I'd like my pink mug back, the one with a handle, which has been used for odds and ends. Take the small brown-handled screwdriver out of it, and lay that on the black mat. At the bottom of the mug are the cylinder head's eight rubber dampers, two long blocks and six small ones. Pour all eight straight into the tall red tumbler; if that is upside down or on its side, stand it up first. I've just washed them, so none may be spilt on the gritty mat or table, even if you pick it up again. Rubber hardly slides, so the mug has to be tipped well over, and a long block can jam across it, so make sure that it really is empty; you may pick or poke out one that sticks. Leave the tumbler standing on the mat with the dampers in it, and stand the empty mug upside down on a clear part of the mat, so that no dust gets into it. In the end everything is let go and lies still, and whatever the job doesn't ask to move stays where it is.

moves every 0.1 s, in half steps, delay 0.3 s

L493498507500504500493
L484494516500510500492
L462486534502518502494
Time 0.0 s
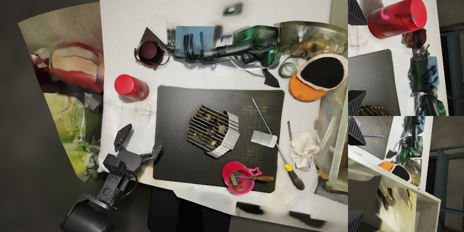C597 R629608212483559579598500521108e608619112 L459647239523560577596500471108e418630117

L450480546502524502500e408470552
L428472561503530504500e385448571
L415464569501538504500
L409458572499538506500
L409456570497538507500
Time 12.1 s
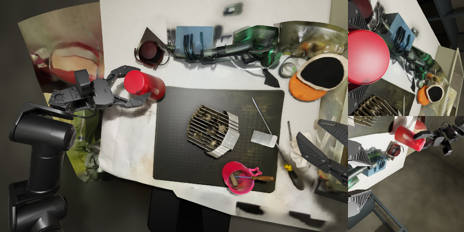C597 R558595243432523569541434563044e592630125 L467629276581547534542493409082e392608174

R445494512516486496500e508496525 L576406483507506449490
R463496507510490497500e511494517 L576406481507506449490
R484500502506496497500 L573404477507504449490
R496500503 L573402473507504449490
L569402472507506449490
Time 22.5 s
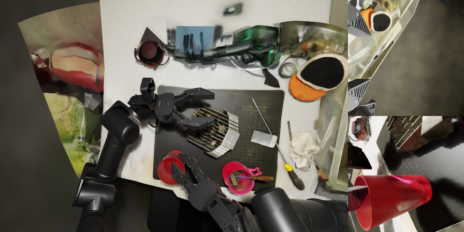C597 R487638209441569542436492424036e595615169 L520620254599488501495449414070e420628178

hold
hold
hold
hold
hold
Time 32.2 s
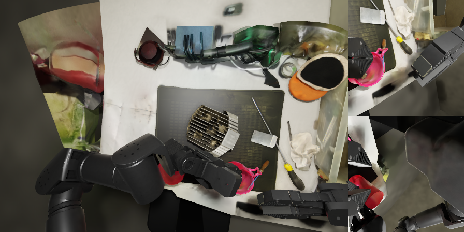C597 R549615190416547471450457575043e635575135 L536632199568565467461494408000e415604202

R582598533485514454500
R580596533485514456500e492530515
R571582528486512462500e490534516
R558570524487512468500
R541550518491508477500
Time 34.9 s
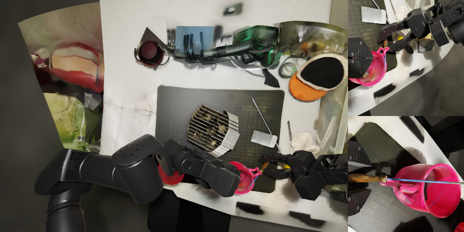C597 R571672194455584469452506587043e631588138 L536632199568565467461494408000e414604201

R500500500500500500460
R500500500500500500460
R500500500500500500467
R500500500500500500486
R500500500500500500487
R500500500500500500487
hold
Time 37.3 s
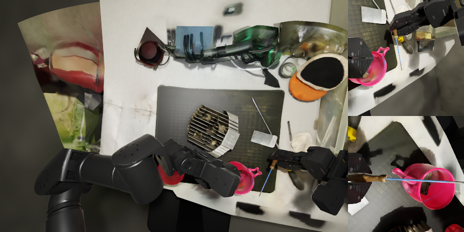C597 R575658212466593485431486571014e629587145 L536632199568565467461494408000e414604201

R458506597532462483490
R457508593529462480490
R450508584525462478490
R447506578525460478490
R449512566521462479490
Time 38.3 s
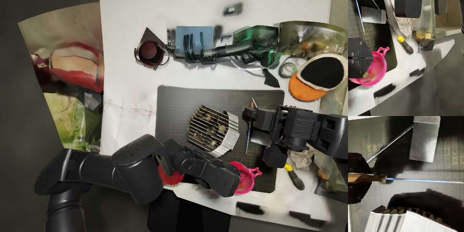C597 R556665252497598520400495509014e604597178 L536632199568565467461494408000e414604201

R500526500
R499518496
R500506500
hold
hold
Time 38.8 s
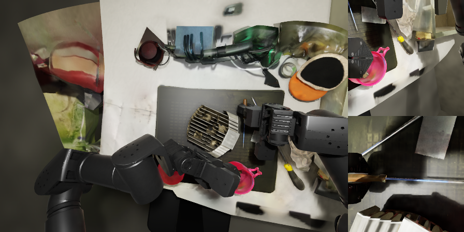C597 R553674255500597523400500501014e600598181 L536632199568565467461494408000e414604201

hold
R500500500500500500531 L496504488502500502540
R500500500500498500531 L493508477504502501540
R500500500500498500526 L483514456507508503537
R500500500500500498510 L476520445509512507518
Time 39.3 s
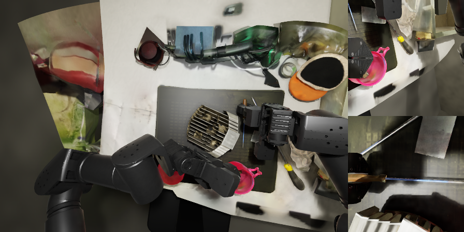C597 R553674255500597523400500502016e600598181 L536632199568566468461495408003e414604201

L473522441509516507508
L476520445509516507500
R500498500 L483512464505514505500
R502496500 L489504481503510506500
R502478498 L496502499503504504500
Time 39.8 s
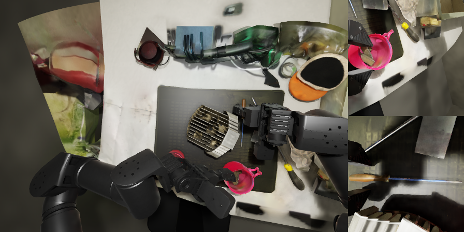C597 R553674255500597523400500501043e600598181 L531637186562571467453500412044e411603200

R502462498
R498436498503500506500
R495420495503498510500
R487410492503496520500
R476408487504496530500
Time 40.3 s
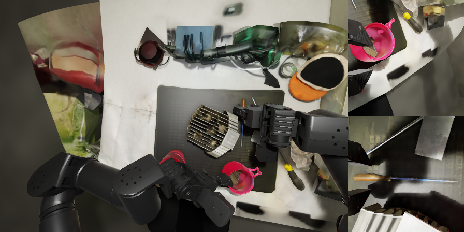C597 R552667253499597522400498501043e602596180 L529638184558573465449500414044e411602201

R467410485506494542500
R460418477507492547500
R457430470507492549500
R450438465506492552500
R445446455506492552500
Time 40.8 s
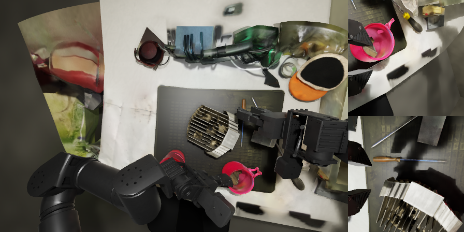C597 R544644250467591525406467495043e610593175 L529638184558573465449500414044e411602201

R440452452506492552500
R437460444503490550500e496558448
R437462440503492550500e486564445
R439466442503494546500
R450474447502494540500
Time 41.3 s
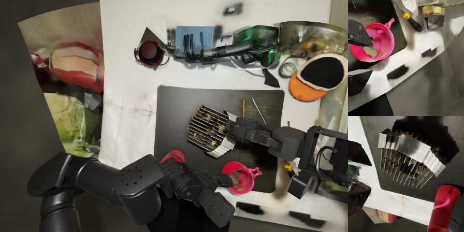C597 R528628239427564525432428485043e615600163 L529638184558573465448500414044e411602201

R464480463500494528500
R478488475499496518500
R490492489501500508500
R497500494
hold
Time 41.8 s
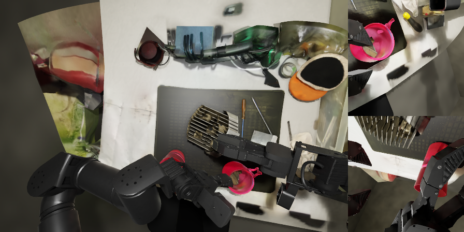C597 R516621228409536521459411480043e611611154 L529638184558573465448500414044e411602201

hold
hold
L507508495
L515518490
L526534482
L535548477
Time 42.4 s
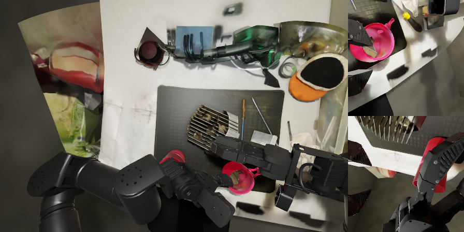C597 R516621227409536522460410480043e611612152 L530638184558573465448500414044e412602201

L536552472
L534550473
L527540478
L521532481
L514520488
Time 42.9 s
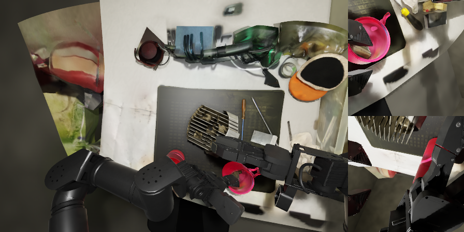C597 R516621227409536522460411480043e611612152 L538648180559573465448501414044e418607201

L509514491
L506508497
L502504498
hold
hold
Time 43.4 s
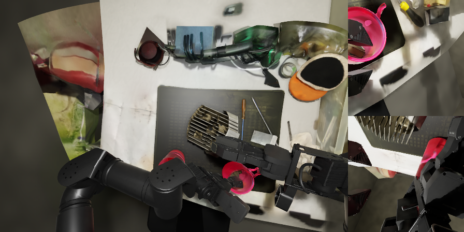C597 R516621227409536522460411480043e611612152 L542653177558573465448500414044e423611200

L500500498500500498460
L500500498500500498460
L498502500500498500466
L500502500500500500486
L500502502500500500491
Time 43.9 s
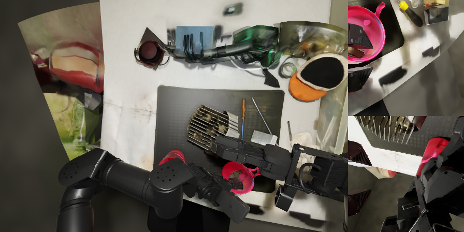C597 R516621227409536522460411480043e611612152 L542653176559573465448500414015e423611200

L500502502500500500491
L500502502500500500491
hold
hold
hold
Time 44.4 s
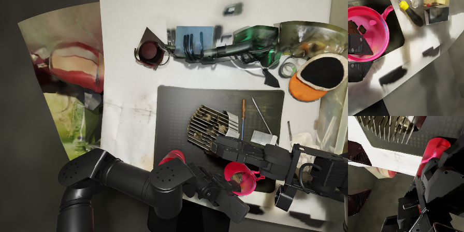C597 R516621227409536522460411480043e611613151 L542653176559573464448500414010e423611200

hold
R505492491501500506540 L500492500
R511484480502502512540 L500484500
R511466454505500523540 L494464501
R509450436507500531537 L492448499501500496491
R494442414506494540526 L469438494500500488491
R477436398505490546515 L446438490498502484491
R466446406502486540506e473530439 L418444482495502479491
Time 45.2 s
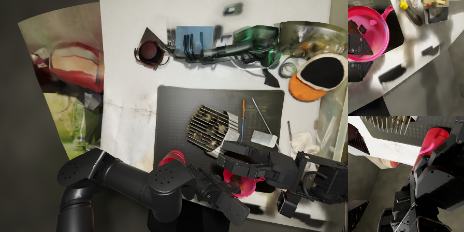C597 R518615221406523523471407478086e611615145 L541650176558573464448499414010e420610199

R462458417501482532500e478518463 L402448476492504473491
R467476440499484520500 L387452476488504473491
R476486457498488514500 L386450480486504472491
R487492478499494506500 L389442490484506470491
R495496491e514490500 L393438497480506471491
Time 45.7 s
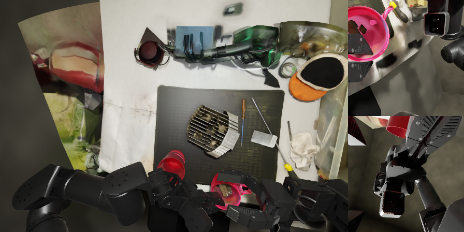C597 R511601199401491513506404473108e606622130 L522635171569559459447504416010e396601187

Re520484501 L403428514476506473491
L411422525470506476491
L432416544466506477491
L447412554461506479491
L469412565458504486491
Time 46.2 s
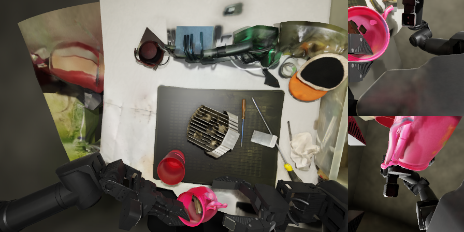C597 R509600195401487509510404475108e606622129 L493614170579525443441502419010e375579169

Re519486503 L482418569454504492491
Re521484503 L494430570453500497491
R500504500 L502444568452498501491
L503460562453496507491e509524509
L504470556453492511491e505514503
